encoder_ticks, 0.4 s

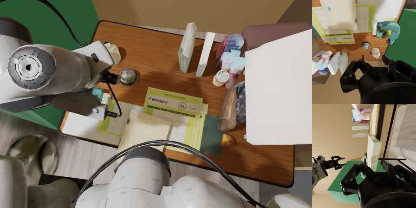R joints 67 60 36 -130 -90 59 94, 150 44 10, 100 -2 0, 0 1 -100, 59. L joints -73 -53 53 -159 67 129 -59, 404 173 244, 41 -4 -91, 14 99 2, 70. Camera 128 -28 856, 31 4 -95, 13 -99 0
2810,2736,2453,568,1029,2716,3117,59,1223,1447,2651,236,2811,3512,1375,70

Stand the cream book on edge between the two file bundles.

2814,2732,2446,558,1005,2722,3107,4,1437,1197,2610,160,2800,3444,1598,70
